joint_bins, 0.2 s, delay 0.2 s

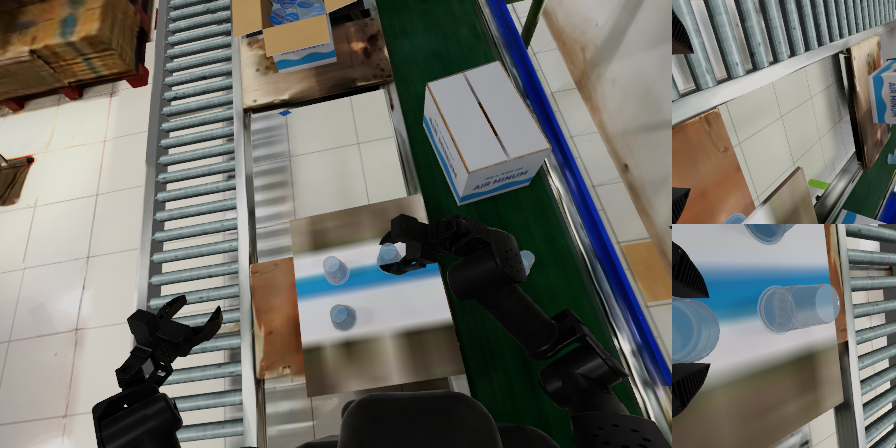R joints -23 -19 31 -117 25 55 81, 427 -2 154, 10 69 -72, 99 -14 0, 52. L joints 27 27 46 -132 15 52 -54, 368 443 185, 76 -31 -56, -37 -93 1, 94. Camera 160 -2 1032, 38 12 -92, -9 -98 -16

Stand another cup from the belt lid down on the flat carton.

126 124 131 127 120 130 122 193 128 128 128 128 128 128 128 255
